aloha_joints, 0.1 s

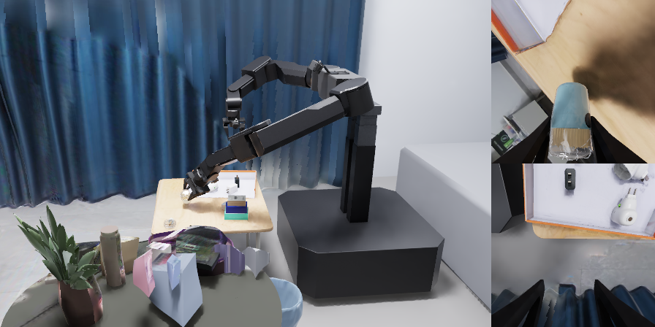R joints -91 51 109 -95 -71 43 64, 402 -265 204, -1 0 -100, 100 0 -1, 52. L joints 70 -13 -107 52 -13 -23 -2, 622 44 59, 54 -35 -77, -45 65 -61, 40. Camera 575 1781 824, -10 -93 -34, -99 11 0
[1.220, -0.227, -1.865, 0.901, -0.235, -0.394, -0.034, 0.40, -1.582, 0.898, 1.907, -1.661, -1.234, 0.754, 1.124, 0.52]

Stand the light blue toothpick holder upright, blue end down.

[1.268, -0.190, -1.935, 0.902, -0.324, -0.410, -0.040, 0.00, -1.582, 0.898, 1.907, -1.661, -1.234, 0.754, 1.124, 0.53]
